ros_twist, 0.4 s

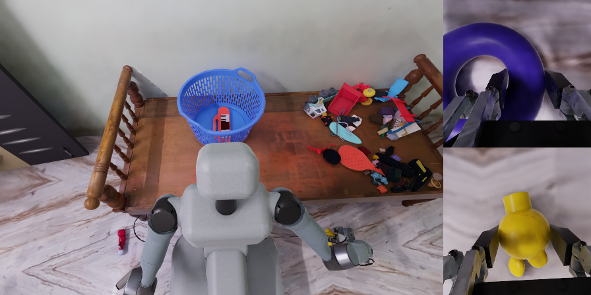R -25 -693 -364, 37 2 -93, 5 -100 0, 58. L 174 312 -383, 60 -17 -78, -27 -96 0, 42. Camera -196 26 1117, 51 -3 -86, -6 -100 0

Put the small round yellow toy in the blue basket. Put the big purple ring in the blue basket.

right_twist: {linear: {x: -0.001, y: 0.000, z: 0.000}, angular: {x: 0.00, y: 0.00, z: 0.00}}
right_gripper: {position: 0.017}
left_twist: {linear: {x: -0.049, y: 0.012, z: 0.069}, angular: {x: -0.05, y: -0.16, z: 0.02}}
left_gripper: {position: 0.000}
